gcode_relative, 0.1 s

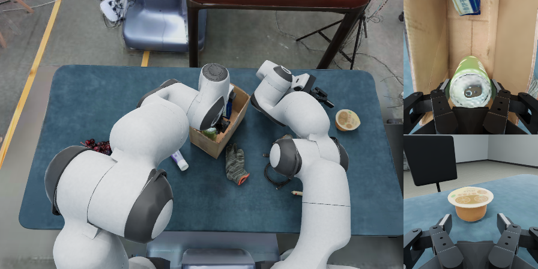R 634 -459 46, -45 -85 -26, -88 47 0, 67. L 509 20 139, -1 0 -100, -50 -87 0, 56. Camera 31 53 1126, 41 0 -91, 3 -100 2

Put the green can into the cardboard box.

T1 G91 G1 X0.0 Y0.0 Z0.0 A0.0 B0.0 C0.0 S84.7
T2 G91 G1 X-1.0 Y0.0 Z0.8 A0.0 B0.0 C0.0 S69.8
